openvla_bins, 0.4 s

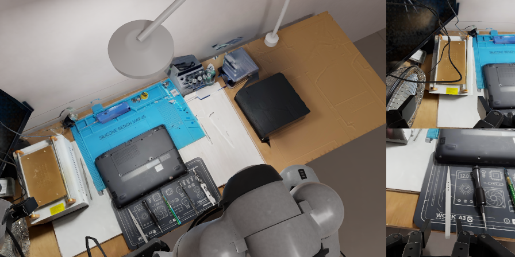R -164 394 1097, -32 -22 92, 85 -50 17, 40. L -452 203 811, -19 -8 98, 90 -42 14, 88. Camera 1201, 0 -34 -94

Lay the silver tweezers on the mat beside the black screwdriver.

148 90 107 81 157 118 143 128 128 128 128 128 128 255
